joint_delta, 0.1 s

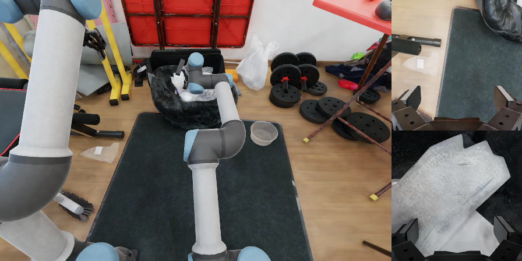R joints -175 -26 26 -124 -80 -69, 971 14 211, 53 22 -82, 84 -28 46, 85. L joints -187 -79 42 -63 -90 -12, 548 315 603, 17 -2 -98, 7 -100 3, 85. Camera -55 -60 953, 64 1 -77, 2 -100 1

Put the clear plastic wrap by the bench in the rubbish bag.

R493441582477503491501 L500500500500500500501
